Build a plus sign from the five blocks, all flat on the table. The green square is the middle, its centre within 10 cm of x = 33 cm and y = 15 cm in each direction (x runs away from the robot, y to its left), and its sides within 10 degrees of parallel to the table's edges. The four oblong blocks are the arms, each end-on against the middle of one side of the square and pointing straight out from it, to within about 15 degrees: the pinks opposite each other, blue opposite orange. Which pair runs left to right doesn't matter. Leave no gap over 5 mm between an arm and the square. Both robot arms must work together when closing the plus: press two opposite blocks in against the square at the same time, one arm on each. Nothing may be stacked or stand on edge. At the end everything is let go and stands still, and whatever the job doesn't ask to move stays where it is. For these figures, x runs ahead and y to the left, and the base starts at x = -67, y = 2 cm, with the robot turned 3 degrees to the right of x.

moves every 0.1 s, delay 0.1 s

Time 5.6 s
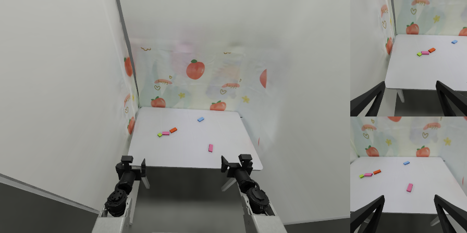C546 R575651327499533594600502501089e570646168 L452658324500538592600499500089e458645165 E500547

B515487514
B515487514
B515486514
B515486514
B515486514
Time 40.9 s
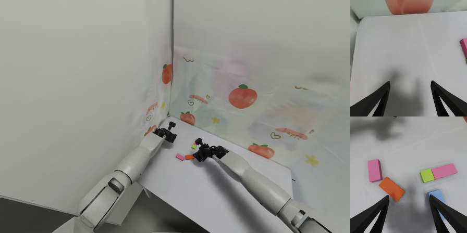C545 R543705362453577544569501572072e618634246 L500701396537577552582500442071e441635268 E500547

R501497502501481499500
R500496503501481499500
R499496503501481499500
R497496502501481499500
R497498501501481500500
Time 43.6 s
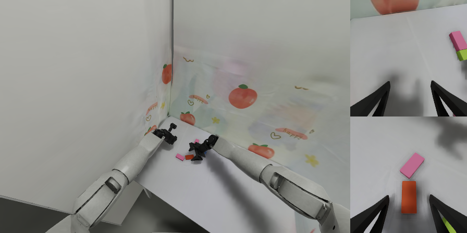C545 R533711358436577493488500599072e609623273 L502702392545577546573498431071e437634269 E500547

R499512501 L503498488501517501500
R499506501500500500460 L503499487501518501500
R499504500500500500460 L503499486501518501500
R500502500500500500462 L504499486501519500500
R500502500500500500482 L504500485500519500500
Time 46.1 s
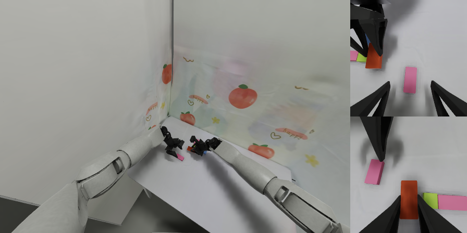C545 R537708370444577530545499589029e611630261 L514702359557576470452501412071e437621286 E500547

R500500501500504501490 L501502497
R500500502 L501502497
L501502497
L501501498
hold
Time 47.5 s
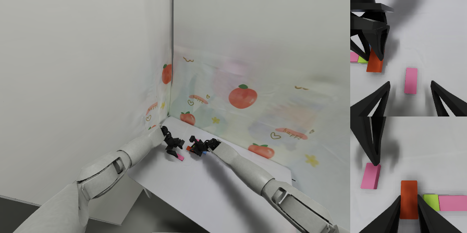C545 R535710372445577532550500587029e608631262 L514702358557576469452501412071e437621285 E500547

R484496523500500500490
R483496524
R483497523
R485498520
R487498518
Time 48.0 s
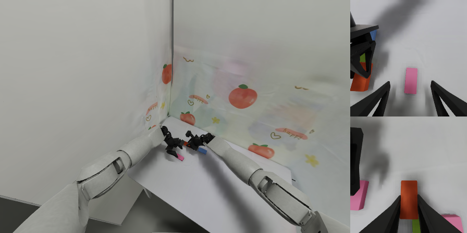C545 R529709382445577532551500586029e598630270 L514702358557576469452501412071e437621285 E500547

R493500512
R497503508
R504507503
R508510501
R507508500
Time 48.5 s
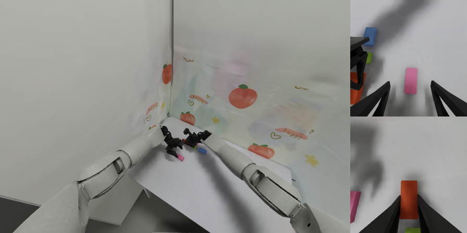C545 R527710387444576533551500586029e592628275 L514702358557576469452501412071e437621285 E500547

R507507499
R506506499
R506506499
R507507499
R505506499
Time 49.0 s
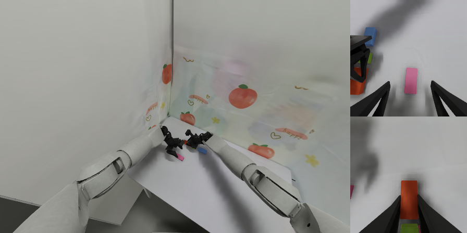C545 R530714387445577533551500586029e592628275 L514702358557576469452501412071e437621285 E500547

R504506499
R501503499
hold
hold
hold
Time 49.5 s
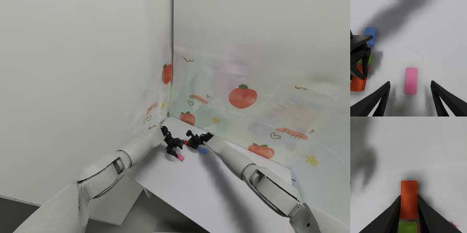C545 R532715387445577533551500586029e592628275 L514702358557576469452501412071e437621286 E500547

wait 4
R501501499500501500529 L500504499500502500500
R501501499500501500529 L501507498500503500500
R501500501500500500521 L503514497500504501500
L506518497500505500500
R500497501 L506521497499505500500
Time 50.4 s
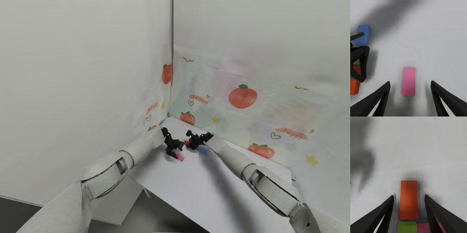C545 R532715387445577532551500586055e592628275 L514707357555576467448500415071e441621286 E500547

R499496499 L507519498499504500500
R501491500 L505513501
R502488499500501500500 L504509502
R511490497500505500500 L502505502501500499460
R518493495500507500500 L500503502501500500460
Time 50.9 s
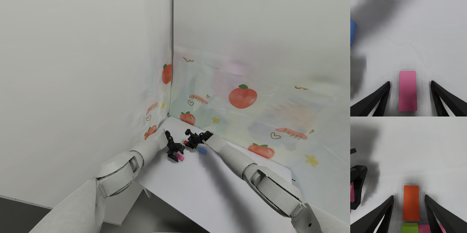C545 R530710387444576533551499586056e594629274 L516715355553576463443499418065e451622287 E500547

R524501487499510499471 L499501501500499500460
R528505484499512499471 L499501501500499500479
R531506479499514500484 L499501501500499500490
R534506478499515500500 L500500502500500500490
R536506476499516500500 L499496501500500500491
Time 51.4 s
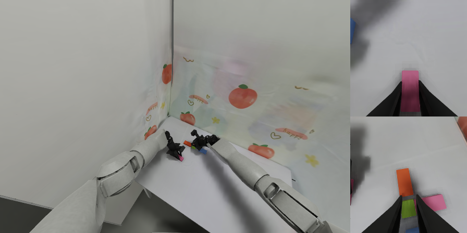C545 R541709383453576544567499574025e604633263 L516716356553576463443499418028e451622287 E500547

R536506476499516500500 L500493501
R523506481499510500500 L500493500
R522506482499510500500 L498488500500499500490
R528505481499514500500 L498482500
R519499488500510501500 L498486501
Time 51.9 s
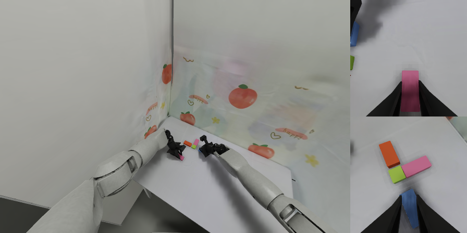C545 R556711374465577554584499555026e611638247 L516712356553577463444499417027e448622287 E500547

R518504484499509500500e501508476 L499490502500497499490
R525504483499512499500 L501491501500494499490
R523503482499512500500 L506491501500490499490
R516508481498509501500 L504498501500488500490
R511506487499506501500 L504502500500486500490
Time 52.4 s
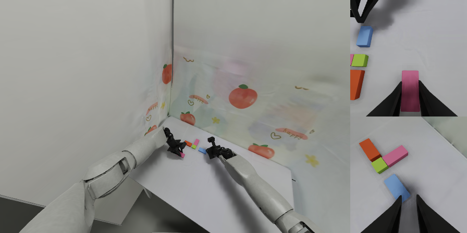C545 R568710369477576560593499537026e612641236 L518706358556577470453500412027e441622285 E500547

R509502493500504500500 L506502499500484499490
R503501496 L507500499499482499490
R500498500 L507501499499481499490
R501497502 L507501499500481499490
R501498501 L508501499500481499490
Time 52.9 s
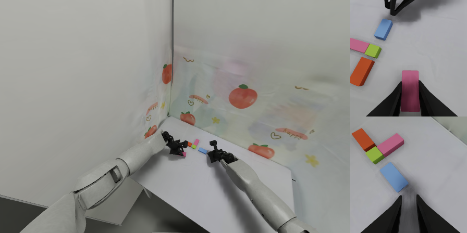C545 R571712364479577560594499533026e612642231 L521707360563577489483501402027e435627278 E500547

L509501498499480499490e497517475
L509501498499480499490e501518475
L511503496499481499490
L512504495499481500490
L514502496499480499490
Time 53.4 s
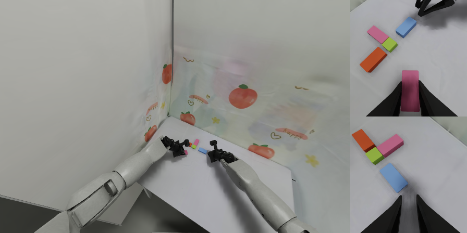C545 R571712365479577560594499533026e612642231 L523707362562577513520501402027e433634267 E500547

L515499497499481498490
L515499497499481498490
Re505497503 L515500497499481498490
Re505497503 L516501496499481498490
L517501495499481498490
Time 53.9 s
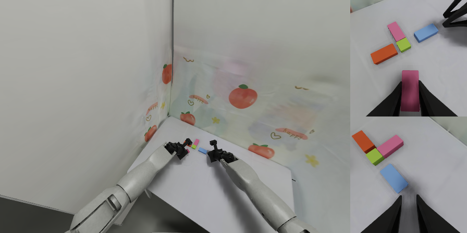C545 R570712365479577560595500532026e612642231 L527707364553577535554502416027e439642256 E500547

L517501495499482498490
L518500495499483498490
L517500496499484498490
L516500498499486498490
L515503500499489498490
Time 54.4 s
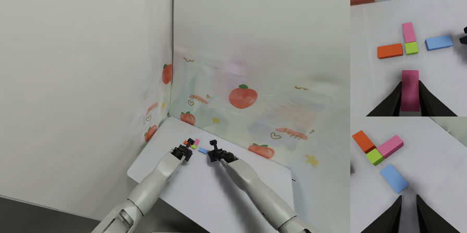C545 R571711365480577560595500532026e613642231 L531707364539577551578502437027e453648246 E500547

L513507502499490498490
L510510504499493499490
L508508505500496499490
L507506505
Re505497503 L503503504
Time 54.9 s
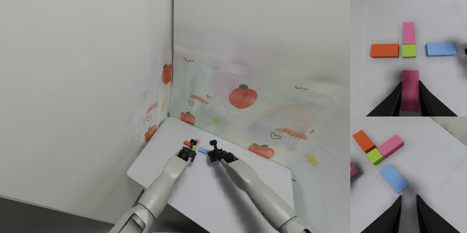C545 R570711365479577560595500533026e613641231 L536711365534577554585500447027e464649243 E500547

Re505497503 L502502505
R502499502 L503502506
R502499502 L503504507
L504501505
R498501499 L504499504
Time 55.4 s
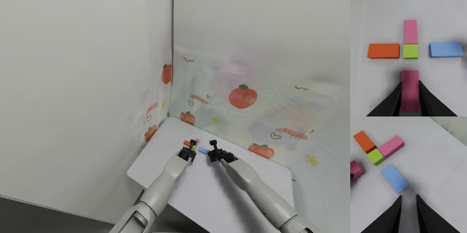C545 R570711365479577560594500533026e614641232 L536714367533577554586500448027e466648244 E500547

L504499504
L503499503e497498506
L502498502e496499504
L501498502
L497499503
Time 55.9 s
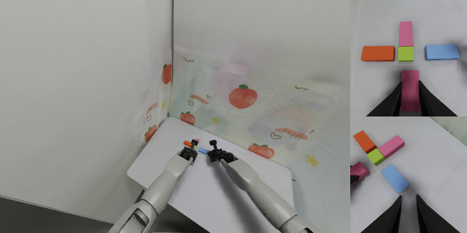C545 R570711365479577560594500533026e614641232 L538714367534577554585499448027e466648246 E500547

L497499502
hold
hold
hold
hold
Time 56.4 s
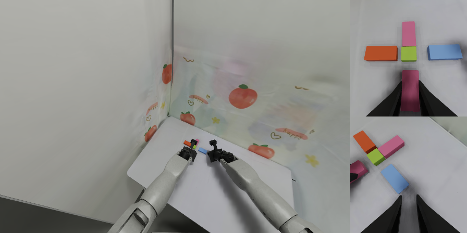C545 R570711365479577560594500533026e614641232 L537714367533577554585500448028e466648246 E500547

hold
L502499503
L503500505500499500490
L504500508
L506501507500498499490
L507500507
L506501506
L505502505
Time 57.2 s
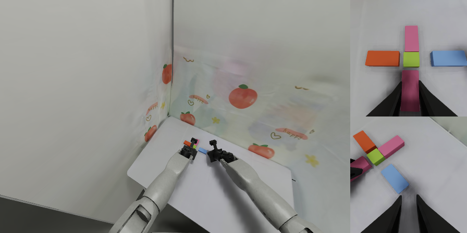C545 R570711365479577560594500533026e614641232 L538715371532577555586500450028e468647249 E500547

L504502506500499500490
L504502503e499497508
L504500501e497498506
hold
L496500502
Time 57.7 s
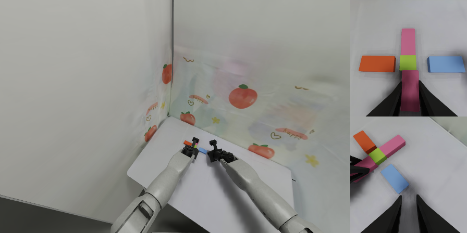C545 R570711365479577560594500533026e614641232 L541715372533577555587499450028e469646251 E500547

L497501501
hold
hold
hold
hold
L501500500500500500540
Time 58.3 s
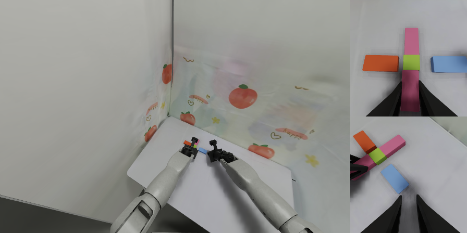C545 R570711365479577560594500533026e614641232 L540715373532577556587499451028e469646252 E500547

L501500500500500500540
L501500499500500500534
L501500499500500500514
L501498499
L500495500
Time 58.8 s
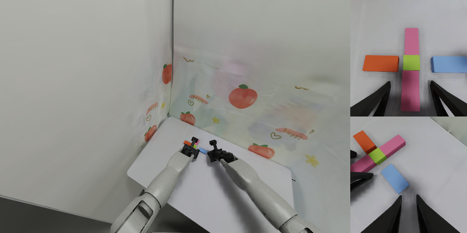C545 R570711365479577560594500533026e614641232 L540715373532577556587499451070e469646252 E500547

L500490501e492499503
L499486501e490499503
L494488505500502500500
L489490510500504500500
L487494513500506500460
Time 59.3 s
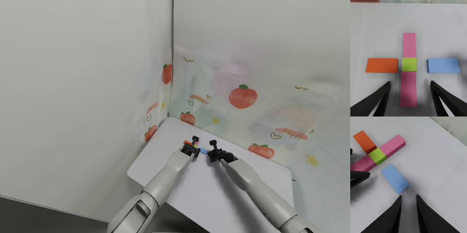C545 R570711365479577560594500533026e614641232 L540711373534577555586499449070e466645253 E500547

L484498516500507501460
L482500519500508501470
L480500521501509501490
L477499524501510501500
L476498525501510501500
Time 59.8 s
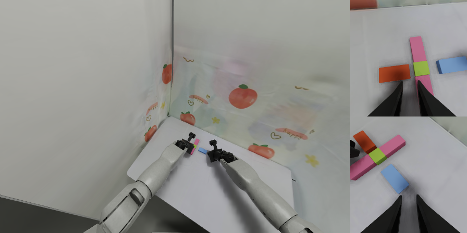C545 R570711365479577560594500533026e614641232 L535711379543577548577497436025e459641263 E500547

L475498526501510501500
L478497524501509501500
L485498517501505502500
L489498513501504501500
L493498510501506500500
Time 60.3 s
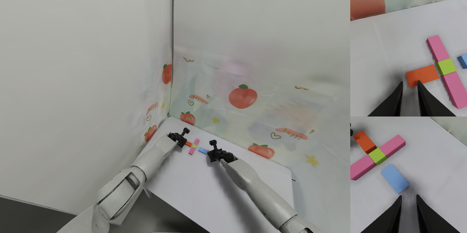C545 R570711365479577560594500533026e614641232 L525710390548577542567499426025e454633274 E500547

L493501508500505500500
L493500508500503501500
L495500506500503500500
L496499507500503500500
L495498507500503500500
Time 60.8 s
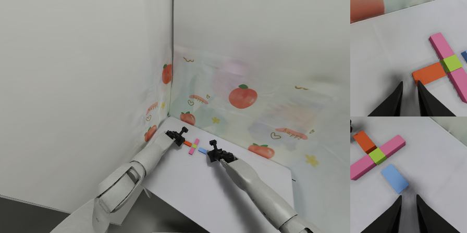C545 R570711365479577560594500533026e614641232 L523711392552577538561499421025e454630278 E500547

L496499506
L498499505501502500500
L498500504500503500500
hold
L501499502
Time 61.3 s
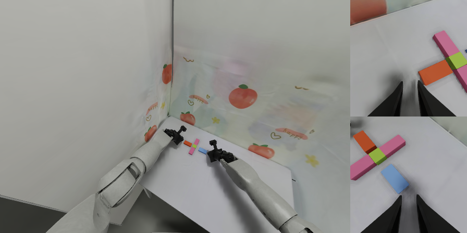C545 R570711365479577560594500533026e614641232 L520711394553577536558499418025e454628281 E500547

L503498501
L503499500
L503499499
L502499499
hold
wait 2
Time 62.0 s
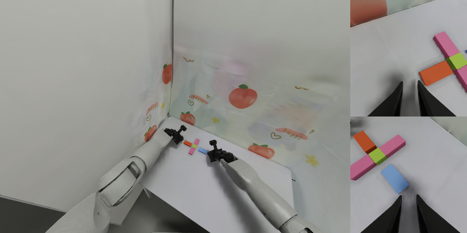C545 R570711365479577560594500533026e614641232 L520711395553577536557499418025e455627282 E500547

hold
R502502502 L501502500
R503504504 L501504499
R503504504 L502504499
R502504504 L501506498
R500505503500498501500 L500507498
R501506503 L500508498
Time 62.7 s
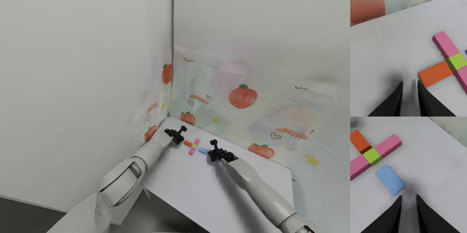C545 R572713366479577561595500533026e614640234 L521712395554576536557499418025e456627282 E500547

R500507502 L500508499
R500506502 L500509500
R496505502 L502506499
R493503502 L503503499
R491501502 L502500500
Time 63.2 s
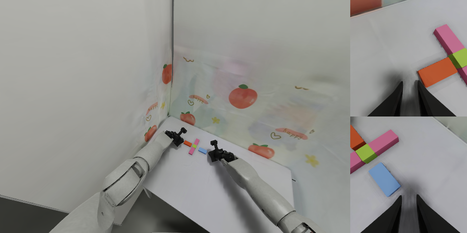C545 R573716367479577560594499533026e614640235 L521716394553577535557498418025e458627282 E500547

R490500503 L503500499
R491500504 L503501499
R493501503 L503501499
R492500503 L503500498
R492501503 L503500498
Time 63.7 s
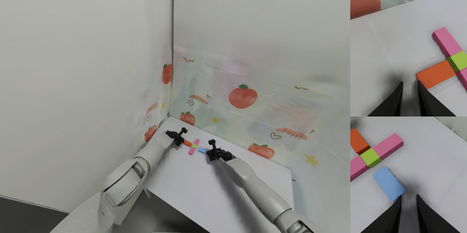C545 R570716369478577560594500534026e611641237 L523715394554576536557499418025e459628282 E500547

R493501503 L502501498
R492500503 L501503497
R492500503 L501503497
R493501503 L502502497
R495501501 L501501498
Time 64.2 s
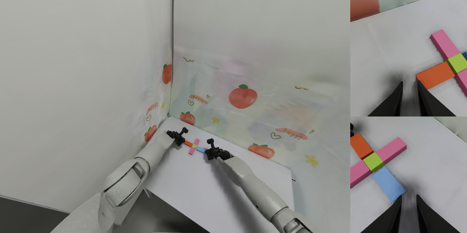C545 R567716370478576561594500534026e610641238 L524715394554576536557499418025e459628282 E500547

R497500500
L499502499
L499502499
L499502499
L499502499
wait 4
R498500500 L501500499
R497500501 L502501498
R496500501 L502502498
R495500500 L502501498
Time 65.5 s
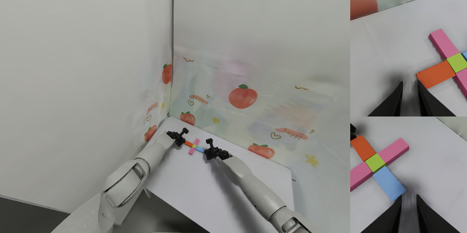C545 R566716371478577560594500534026e609642239 L524716393553576536557499418025e459628281 E500547

R497500500 L503500499
R497500500 L503500499
R498500500 L502499499
L502499499
L502499499
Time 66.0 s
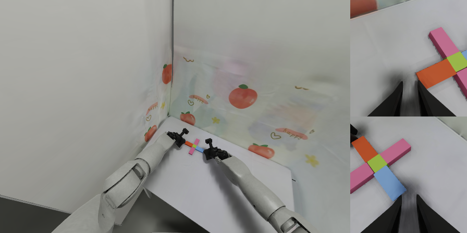C545 R565716371478577561594500534026e608642239 L524716392553577537557499418025e459629281 E500547

hold
R498500500
L502499499
hold
R499500500500500500474 L501500500501500500474
R500500500500500500474 L500500500501500500474
R504500498500500500487 L496500502500499500487
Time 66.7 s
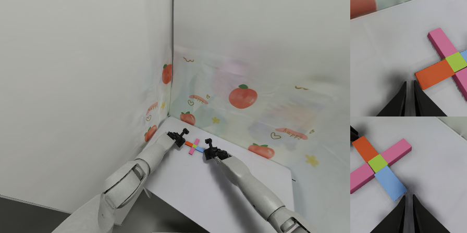C545 R564716371478577561594500534007e608642239 L525716392553576536557499418006e459629280 E500547

R508500497 L492500505
R511500495 L490499506
R511499494 L488499506
R511497493 L487496505
R510495492 L486493504
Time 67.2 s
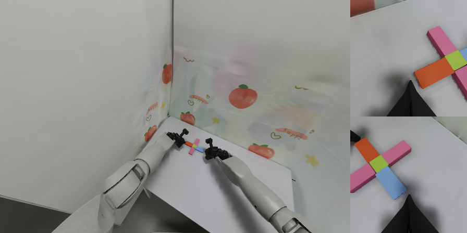C545 R565714370478576561594500534000e609642238 L524716392554576536557499418000e458629280 E500547

R506490492499502500500 L485488502501498501500
R505486492499504500500 L487484501501496501500
R503482491500508499540 L489482498501492500540
R501481490500511499540 L490483494500488500540
R498484489500512500540 L492484491499487500540
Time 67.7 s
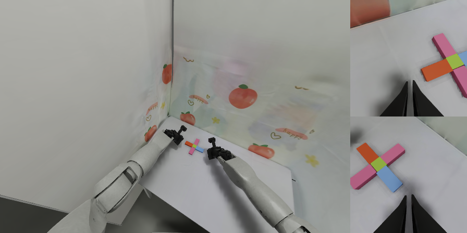C545 R569707368485576563597498526019e610642233 L520708393550576541563500423018e451631277 E500547

R490485489499512502540 L494486490499487500540
R489488489499510502527 L495488493500489500528
R491490492500509501513e488506491 L497490494500491500514
R497494495500506501500e497502496 L497493496500493500500
R502495498500504500500 L498495498500495500500
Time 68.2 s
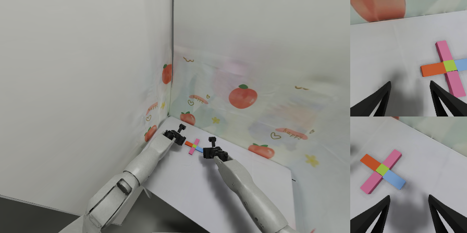C545 R565700364495577564600500507069e602647226 L517701390541577549577500436068e447637268 E500547

R505497500
R503499499e503499500
R500501498e504499500 L499499502
L498499502
R504500500 L498499502
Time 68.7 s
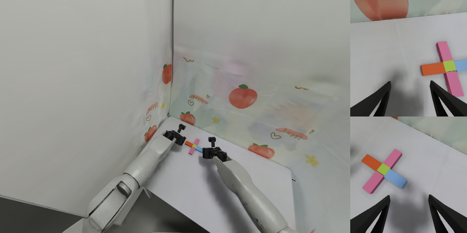C545 R565700363497577564600500505069e602647226 L517700389540577550579499438068e447638267 E500547

R505499501
R503500500
hold
hold
hold
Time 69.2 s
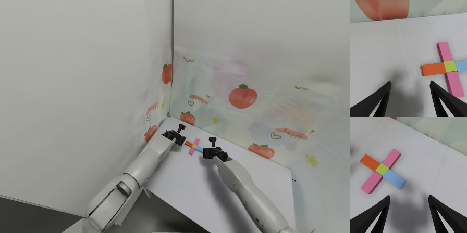C545 R566700363497577564600500504069e602647226 L517700390540577550579500439068e447638267 E500547

hold
hold
hold
hold
hold
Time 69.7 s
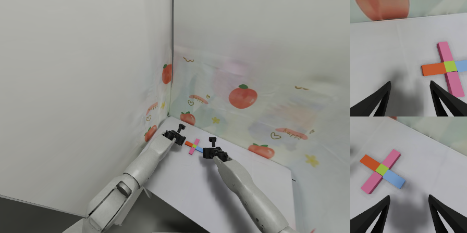C545 R566700363497577564600500504069e602647226 L517700390539577550579500439068e447638267 E500547

hold
hold
hold
hold
hold
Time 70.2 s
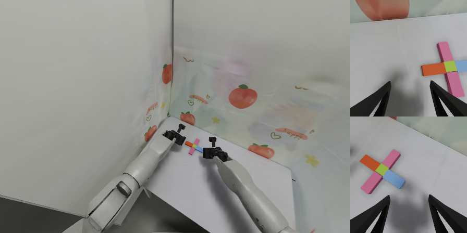C545 R566700363497577564600500504069e602647226 L517700390539577550579500439068e447638267 E500547

done
